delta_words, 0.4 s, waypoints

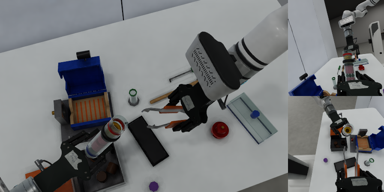R 67 525 183, -49 85 -20, -31 4 95, 40. L -91 526 125, 75 12 65, 62 19 -76, 34. Camera 679, 0 92 40, 100 0 0

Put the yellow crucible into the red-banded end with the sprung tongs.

R right 42 down 62 away 35 tipaway 11 ccw 9 tipright 18 close 2 L right 2 away 3 tipnear 1 cw 1 tipleft 2 close 13
